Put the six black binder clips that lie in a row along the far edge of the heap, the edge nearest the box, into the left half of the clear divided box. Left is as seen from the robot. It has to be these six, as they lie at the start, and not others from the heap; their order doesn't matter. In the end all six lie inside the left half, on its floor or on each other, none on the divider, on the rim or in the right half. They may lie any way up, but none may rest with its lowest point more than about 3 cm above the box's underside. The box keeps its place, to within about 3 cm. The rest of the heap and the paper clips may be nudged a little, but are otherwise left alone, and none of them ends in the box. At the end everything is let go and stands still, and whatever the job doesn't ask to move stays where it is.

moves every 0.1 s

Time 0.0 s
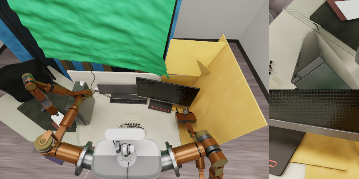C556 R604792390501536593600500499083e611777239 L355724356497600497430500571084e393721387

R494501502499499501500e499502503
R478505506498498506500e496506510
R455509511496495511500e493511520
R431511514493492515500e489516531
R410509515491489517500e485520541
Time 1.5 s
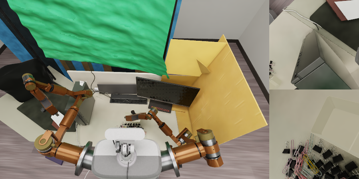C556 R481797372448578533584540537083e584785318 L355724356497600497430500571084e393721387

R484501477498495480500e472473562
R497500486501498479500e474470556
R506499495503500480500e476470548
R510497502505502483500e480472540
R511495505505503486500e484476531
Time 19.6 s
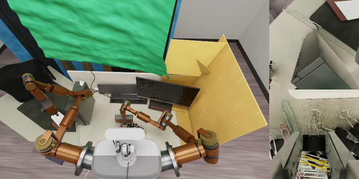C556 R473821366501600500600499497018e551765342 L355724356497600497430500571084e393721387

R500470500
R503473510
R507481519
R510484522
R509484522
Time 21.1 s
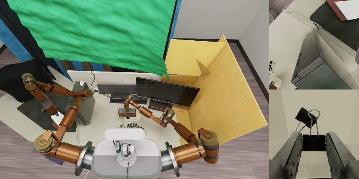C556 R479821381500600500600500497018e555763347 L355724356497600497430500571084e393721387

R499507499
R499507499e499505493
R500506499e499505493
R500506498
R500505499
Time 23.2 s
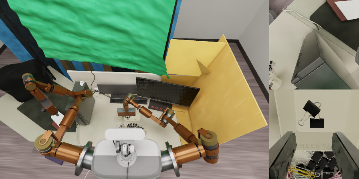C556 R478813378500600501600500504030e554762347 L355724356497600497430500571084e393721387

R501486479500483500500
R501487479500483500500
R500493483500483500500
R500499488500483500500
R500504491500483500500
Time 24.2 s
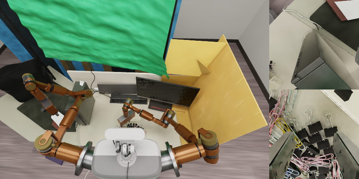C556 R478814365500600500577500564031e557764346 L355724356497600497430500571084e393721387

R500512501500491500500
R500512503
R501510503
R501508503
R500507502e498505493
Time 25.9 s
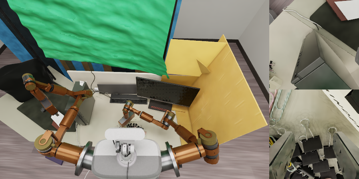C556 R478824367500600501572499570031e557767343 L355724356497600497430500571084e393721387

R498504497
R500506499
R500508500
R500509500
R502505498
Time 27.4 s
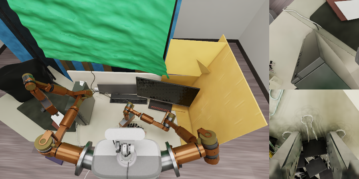C556 R479827365500600501570499571020e558769341 L355724356497600497430500571084e393721387

R500491500
R500490500
R500490500
R500492500
R500496501
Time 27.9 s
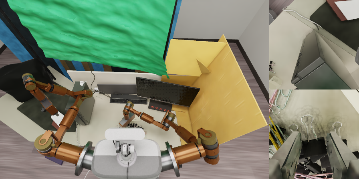C556 R479823364500600501570499571020e558768342 L355724356497600497430500571084e393721387

hold
hold
hold
R500485500
R500470500
R501471512500492500490
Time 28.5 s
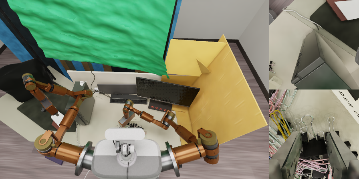C556 R479815365500600501568499573020e557766345 L355724356497600497430500571084e393721387

R504479524500485500490
R506481530500483500490
R506480529500483500490
R506493528500484500490e502491511
R506506526501483500490e502496505
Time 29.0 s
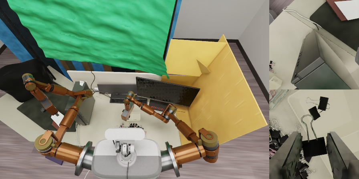C556 R482807379500600501542499591020e559758354 L355724356497600497430500571084e393721387

R504517518500483500490
R502523512500484500490
R501515506500491500490
R502513502e498508490
R502516500e498511487
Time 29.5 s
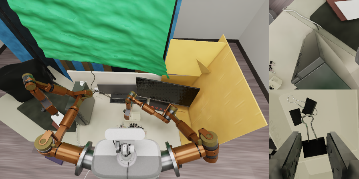C556 R483816384500600501526499597020e560759353 L355724356497600497430500571084e393721387

R501516498
R501513499
R500510500
R500508500
R501506499e497506492
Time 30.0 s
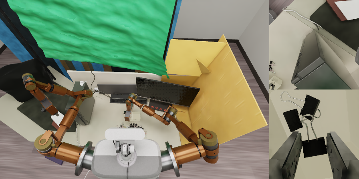C556 R484822384500600501525499597020e560762351 L355724356497600497430500571084e393721387

R501506499e497506491
R500506499
R500505500
R500505500
R500503500
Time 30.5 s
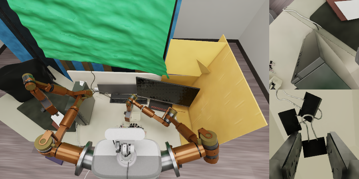C556 R484824384500600501526499597020e560764349 L355724356497600497430500571084e393721387

R501501500500500500514
R500500500500500500509
hold
hold
hold
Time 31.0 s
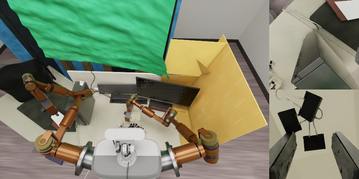C556 R484825383500600501526499597029e560764348 L355724356497600497430500571084e393721387

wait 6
R500482500
R500462500
R500467490500508500505
R501479479500516500505
R502484474500518500500
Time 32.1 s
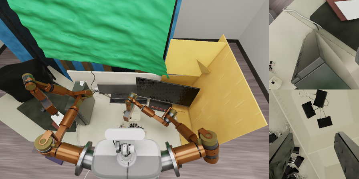C556 R484812378500600501540499592033e559763348 L355724356497600497430500571084e393721387

R501484474500518500500
R500491480500518500500
R500500485500518500500
R500505488500519500500
R500507489500519500500
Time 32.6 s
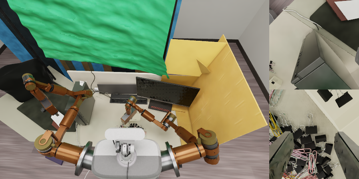C556 R484810369500600501569499572033e557768340 L355724356497600497430500571084e393721387

R501510491500518500500
R501511492500518500500
R500512494500519500500
R500513496499519500500e502504494
R500514500499510500500e506501502
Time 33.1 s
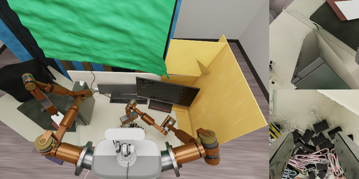C556 R484816366500600500589500546033e556772334 L355724356497600497430500571084e393721387

R500512504
R500510504
R500508503
R501507502
R501506502e506498507
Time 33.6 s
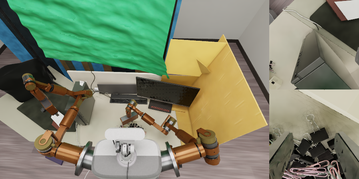C556 R484820367500600500589500545033e557772335 L355724356497600497430500571084e393721387

R500505502e506497509
R500504503
R500504502
R500504501
R500502501
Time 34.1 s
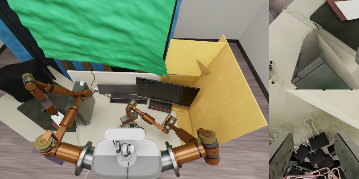C556 R484822368501600500589500545033e559772337 L355724356497600497430500571084e393721387

hold
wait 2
R502504499500495500500
R503507498500489500500
R502507498500491500500
R501507499500497500500
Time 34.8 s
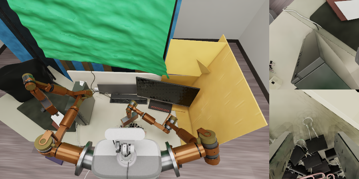C556 R485825368500600500584499554034e560772337 L355724356497600497430500571084e393721387

R500508500
R500509500
R502505498e506500504
R504501495e507500504
R503500498501500500478
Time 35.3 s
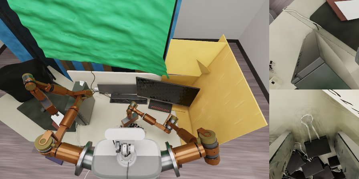C556 R485828367500600500584500555027e562773338 L355724356497600497430500571084e393721387

R501500499500500500478
R500500500500500500491
R500500500500500500492
R500500500500500500492
R500496500
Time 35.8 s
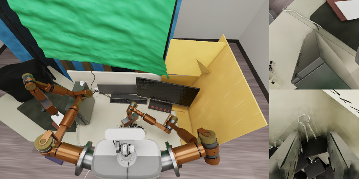C556 R485827366500600501584499555021e562772338 L355724356497600497430500571084e393721387

R500492500
R500491500
R500491500
R500490501
R499491500
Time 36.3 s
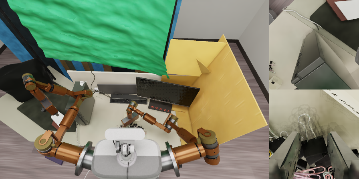C556 R486823366501600501584499555021e562772339 L355724356497600497430500571084e393721387

R500496500
hold
hold
hold
R500485500
R500470500
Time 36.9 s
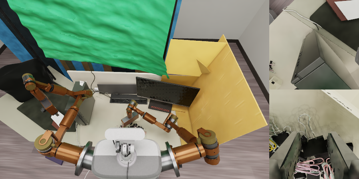C556 R486818366501600500584499555021e561770340 L355724356497600497430500571084e393721387

R496472511
R494480522
R493482527
R493481526
R493493524
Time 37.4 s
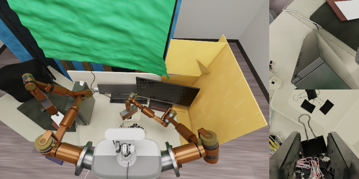C556 R483808378501600501584499555021e557763348 L355724356497600497430500571084e393721387

R493505524
R495516517
R497521510
R499514504
R500513501
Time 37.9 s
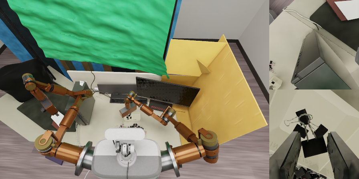C556 R481814384500600501584499554021e556761349 L355724356497600497430500571084e393721387

R500515500
R500515500
R500511500e498505492
R500509500e498505492
R500508499
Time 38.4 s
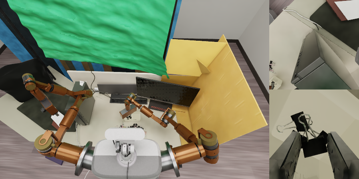C556 R482821384501600501584499555021e555763347 L355724356497600497430500571084e393721387

R500506499
R500505499
R500506500
R500506500
R500505500
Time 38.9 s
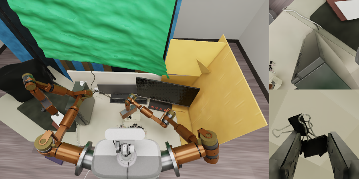C556 R482823385500600501584499554021e555764346 L355724356497600497430500571084e393721387

R500502500500500500514
R500501500500500500507
hold
hold
hold
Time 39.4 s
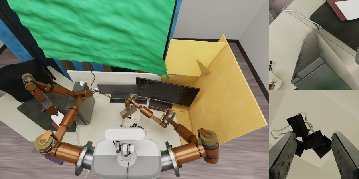C556 R482824385500600501584499554028e555764346 L355724356497600497430500571084e393721387

hold
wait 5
R500482500
R500464500
R508468493500508500500
R517478486500516500500
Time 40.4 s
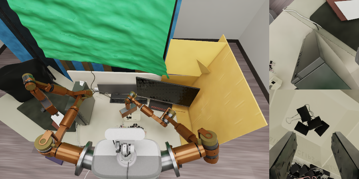C556 R483813382500600501588499548028e556763347 L355724356497600497430500571084e393721387

R521483482500519500500
R521484482500518500500
R520483483500518500500
R521483483500518500500
R516491486500518500500
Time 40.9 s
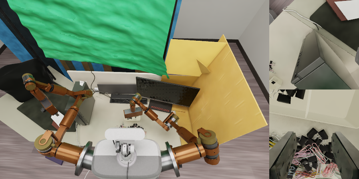C556 R494804373501600501599499515028e561770341 L355724356497600497430500571084e393721387

R512500490500519500500
R510504491500519500500
R509505491500518500500e509508493
R509507492500518500500e510507494
R509509494500518500500
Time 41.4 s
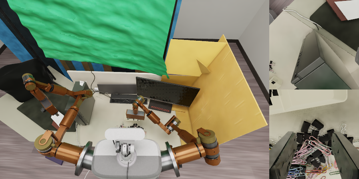C556 R499806369501600501598500480028e564774335 L355724356497600497430500571084e393721387

R507511494500519500500
R506511494499519500500
R505512495499518500500e508506493
R504513496500518500500e510505496
R503513498500518500500
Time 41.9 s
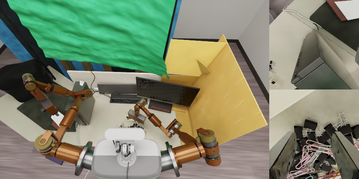C556 R501813366501600500585499447028e566778330 L355724356497600497430500571084e393721387

R502513498500518500500
R501513501500511500500
R500513503e509500506
R500510504e511498511
R502508504
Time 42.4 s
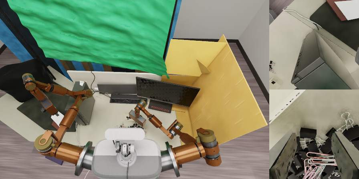C556 R502819367501600500578499437028e569779329 L355724356497600497430500571084e393721387

R500506503
R500506502
R500505502e507498507
R500505502e508498509
R501505503
